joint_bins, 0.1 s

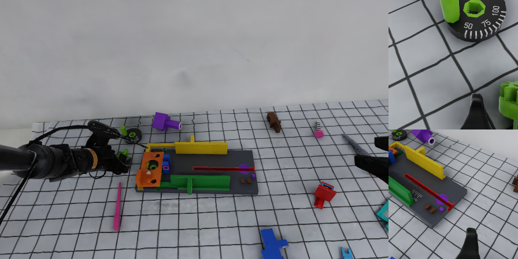R joints -31 62 -37 67 62 -99, 282 -264 236, 69 50 -52, 59 -81 0, 59. L joints 6 113 -53 73 -18 -46, 446 272 26, 61 -23 -75, -44 -90 -8, 52. Camera 24 39 577, 69 2 -72, -1 -100 -4

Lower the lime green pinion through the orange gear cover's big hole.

128 128 128 128 128 128 153 128 128 128 128 128 128 135
